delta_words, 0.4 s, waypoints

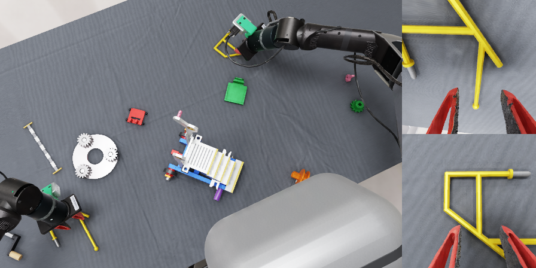R 131 868 495, -39 84 37, 66 -2 75, 36. L -349 864 -40, 14 96 -25, 83 2 56, 35. Camera 923, 0 97 23, 100 0 0

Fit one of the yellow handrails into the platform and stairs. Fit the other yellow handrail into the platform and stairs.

R right 1 down 3 near 1 tipaway 0 open 1 L right 0 close 1
